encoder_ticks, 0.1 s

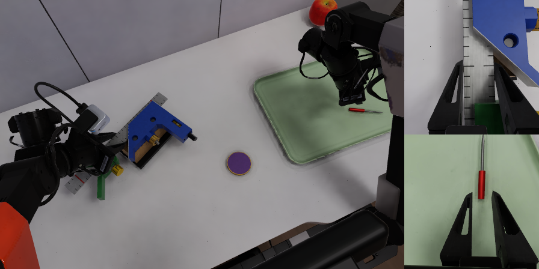R joints -1 124 -98 83 -31 125, 286 -422 62, -31 -52 -79, -86 50 0, 19. L joints -11 112 -74 16 -35 42, 408 162 81, 34 -64 -69, -88 -47 0, 30. Camera 91 90 687, 38 -17 -91, -40 -92 0
2038,3461,935,2987,1695,3467,19,1926,3317,1208,2233,1653,2526,30

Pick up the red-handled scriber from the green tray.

2046,3464,960,2972,1679,3478,20,1926,3317,1208,2233,1653,2526,0
